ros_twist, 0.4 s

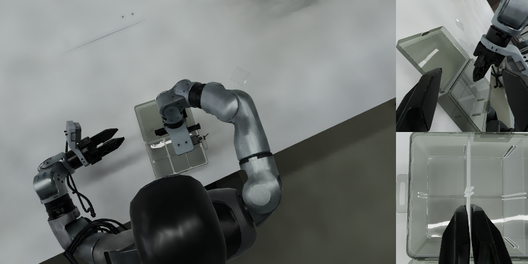R 182 -30 52, -53 5 -84, 8 100 1, 2. L 263 118 138, 15 -97 -21, -61 -26 75, 58. Camera 117 -45 864, 10 -5 -99, -39 -92 1

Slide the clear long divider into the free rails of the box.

right_twist: {linear: {x: 0.002, y: 0.001, z: -0.024}, angular: {x: 0.00, y: 0.00, z: 0.00}}
right_gripper: {position: 0.000}
left_twist: {linear: {x: 0.000, y: 0.000, z: 0.000}, angular: {x: 0.00, y: 0.00, z: 0.00}}
left_gripper: {position: 0.058}
